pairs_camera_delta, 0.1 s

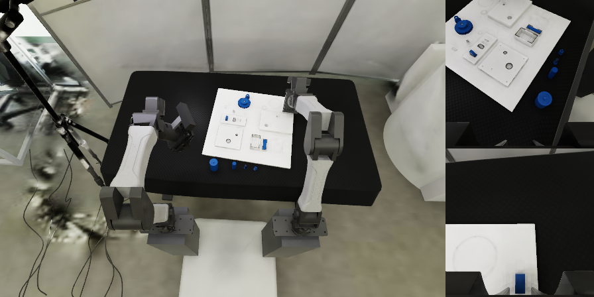R 314 -176 1143, 13 -18 98, 98 16 -10, 26. L -136 -14 900, 62 12 78, 39 81 -44, 30. Camera 955, -1 -47 -88

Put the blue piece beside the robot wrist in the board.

R: position x=+2 y=-16 z=+1 rotation rx=+2.6 ry=+0.0 rz=+0.0 grip=-1 | L: position x=+0 y=+0 z=+0 grip=-1
